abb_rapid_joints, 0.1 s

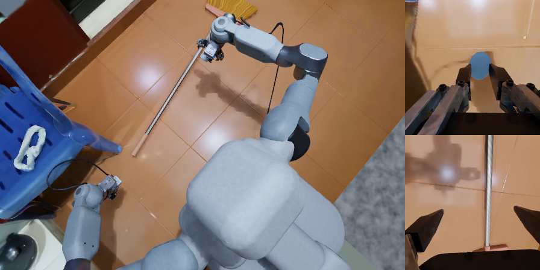R joints -38 29 -5 81 -27 2 -64, 484 -466 216, 24 1 -97, 95 18 24, 100. L joints 1 -28 73 -90 -6 23 44, 397 333 140, 6 -5 -100, -100 6 -6, 23. Camera 97 23 1435, 11 -13 -99, -76 -65 0
T_ROB_R: MoveAbsJ [-38.5,28.6,-4.7,81.0,-27.4,2.1,-64.3], vmax, fine, tool0;
T_ROB_R: g_MoveTo 100.3;
T_ROB_L: MoveAbsJ [0.6,-27.9,72.5,-89.7,-6.3,23.0,44.0], vmax, fine, tool0;
T_ROB_L: g_MoveTo 23.4;

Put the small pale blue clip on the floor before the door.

T_ROB_R: g_MoveTo 101.4;
T_ROB_L: MoveAbsJ [9.0,-31.8,70.5,-82.2,-15.2,23.4,35.5], vmax, fine, tool0;
T_ROB_L: g_MoveTo 0.0;
